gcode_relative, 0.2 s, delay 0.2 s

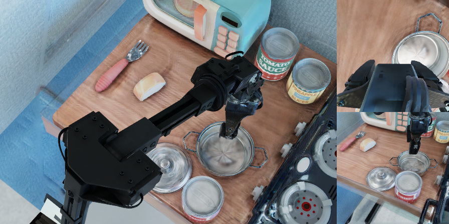R 363 -26 55, -1 0 -100, -86 -51 1, 51. Camera 37 -158 835, 31 25 -91, 63 -78 0

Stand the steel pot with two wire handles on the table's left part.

G91 G1 X2.3 Y-1.1 Z-12.2
